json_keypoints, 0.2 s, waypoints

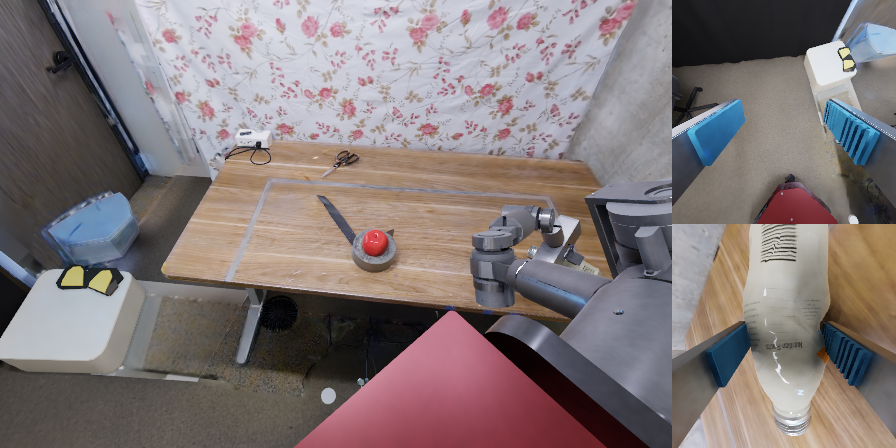R 72 -883 57, -22 -58 -78, -18 81 -55, 63. L 477 456 159, 49 39 -78, 62 -79 0, 73. Base. Head -38 48. Camera 44 -49 804, 53 -41 -74, -61 -79 0
{"right": {"points": [98.4, -813.1, 151.2, 78.9, -916.8, 80.5, 64.2, -849.1, 34.3]}, "left": {"points": [418.6, 409.2, 252.6, 506.1, 419.3, 158.8, 448.5, 492.5, 159.2]}, "base": [0.0, 0.0, 0.000], "head": [-0.664, 0.836]}

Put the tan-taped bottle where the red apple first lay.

{"right": {"points": [98.4, -813.0, 147.1, 76.9, -907.7, 70.2, 66.2, -858.0, 36.3]}, "left": {"points": [418.6, 409.2, 252.7, 506.3, 418.9, 158.8, 448.3, 492.8, 159.2]}, "head": [-0.662, 0.837]}
